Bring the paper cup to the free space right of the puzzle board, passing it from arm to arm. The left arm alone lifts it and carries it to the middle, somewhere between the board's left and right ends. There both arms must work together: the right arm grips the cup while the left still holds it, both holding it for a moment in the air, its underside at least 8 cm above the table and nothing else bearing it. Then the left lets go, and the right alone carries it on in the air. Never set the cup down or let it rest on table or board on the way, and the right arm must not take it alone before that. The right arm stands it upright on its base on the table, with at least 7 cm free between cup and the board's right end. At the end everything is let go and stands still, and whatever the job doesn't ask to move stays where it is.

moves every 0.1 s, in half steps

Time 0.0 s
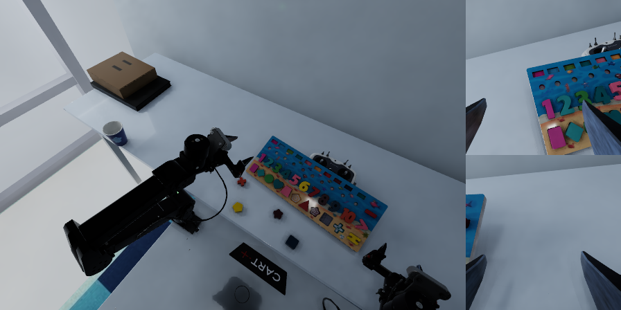C554 R621660279560524576578503437088 L512639357580525554555505416088

L483500525500490500500
L464498551497478499500
L438498578497464499500
L421492588498458497500
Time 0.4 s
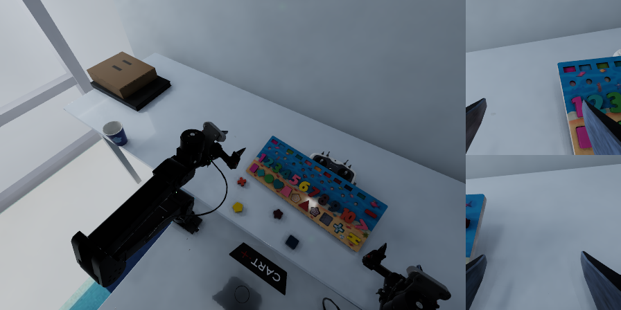C554 R621660279560524576578503437088 L503640368569528567569502428088

L407490588501456497500
L403492581501456497500
L396496571501456497500
L390498566502456499500
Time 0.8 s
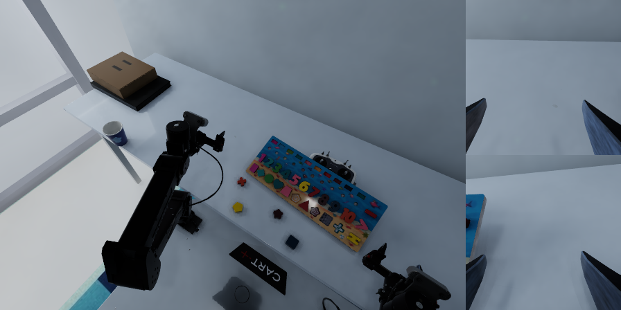C554 R621660279560524576578503437088 L483641383545529585588500453088

L384500556502456499500
L381504548502456499500
L377506534502456499500
L374508526500456500500
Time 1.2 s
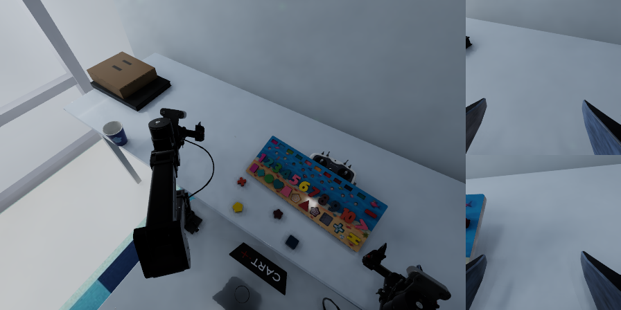C554 R621660279560524576578503437088 L459643391517530594599498483088

L374512514500456500500
L371512507500454500500
L371512495500454500500
L370514486498454501500
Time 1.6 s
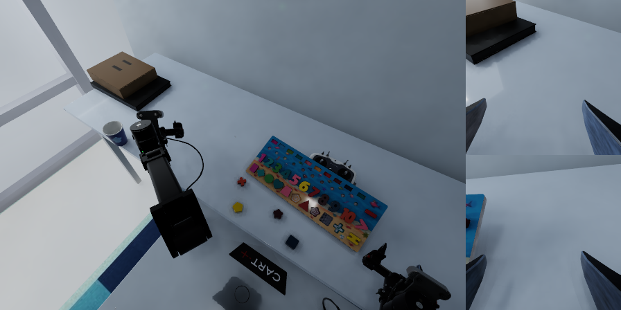C554 R621660279560524576578503437088 L434647391488533594599497514088

L370514472498452501500
L372514463498452501500
L378514450498452501500
L381514441498452501500
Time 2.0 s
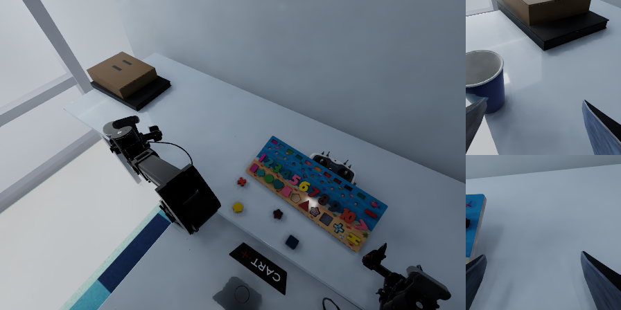C554 R621660279560524576578503437088 L411651383460536584590497544088

L409510447499462503500
L431506456499470503500
L464500478501486502500
L485498491501494502500
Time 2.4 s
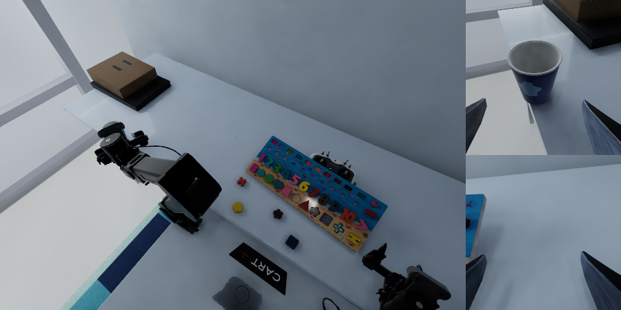C554 R621660279560524576578503437088 L400653376446537576581497558088

L497494499
L498494501
L499494503
L499494503
L498496501
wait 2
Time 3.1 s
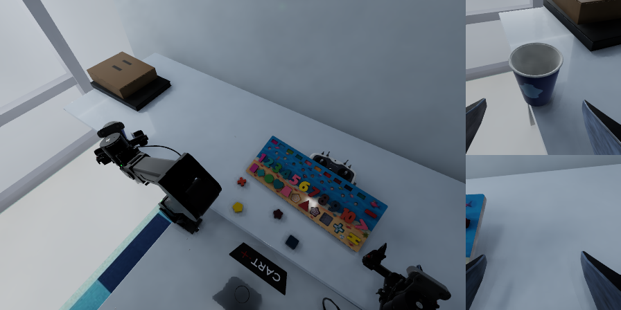C554 R621660279560524576578503437088 L400653376446536576581498559088

hold
hold
L485510517
L469520534
L457522549
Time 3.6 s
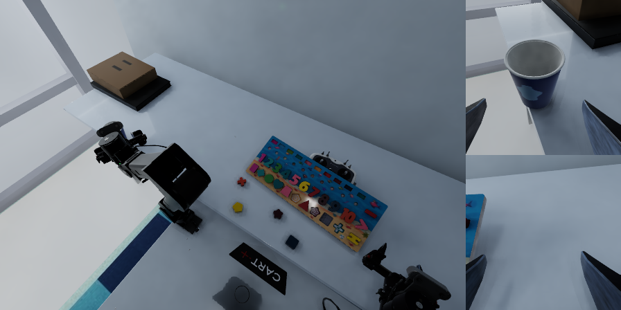C554 R621660279560524576578503437088 L396656380447538576582497558088

L453518556
L452518559
L452518559
L461512546
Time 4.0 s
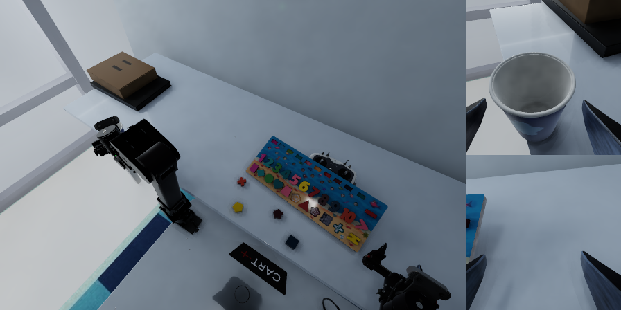C554 R621660279560524576578503437088 L388661391447537576582497558088

L470510536
L485502517501498502495
L494500506501498502495
L497498499500498500492
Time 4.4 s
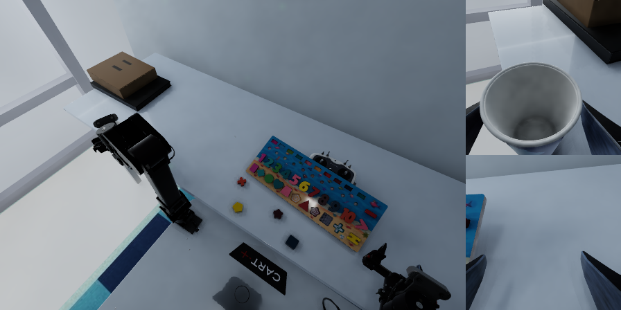C554 R621660279560524576578503437088 L385662394447536577582497558083

L497498499498498501492
L499500498498498501492
L499502498498498501492
L499502498499500498492
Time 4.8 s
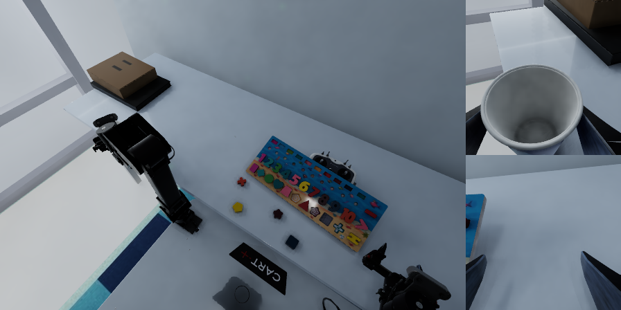C554 R621660279560524576578503437088 L385662394446536576581498558072

L501502497500500500492
L502502499499500498492
L502502499500500500495
L502502499500500500495
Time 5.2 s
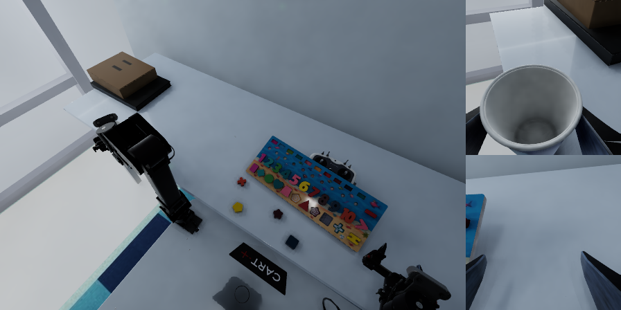C554 R621660279560524576578503437088 L385662394446536576581498558070

L500502500500500500506
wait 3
L512474504
L523446509
L557424523500516500500
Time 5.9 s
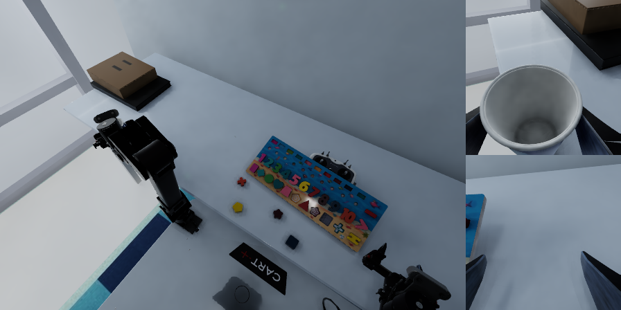C554 R621660279560524576578503437088 L389656395447536577582498557070

L585422533500532500500
L611436536499546498500
L621446534497550499500
L628456530497552499500
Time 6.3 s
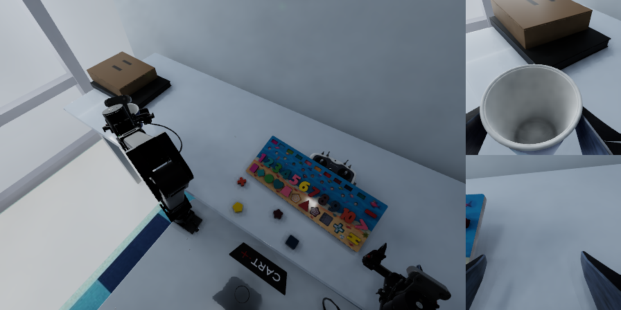C554 R621660279560524576578503437088 L408643402470536588594497533070

L630462526499552498500
L632468517499550498500
L635468514500550500500
L636470505500550500500
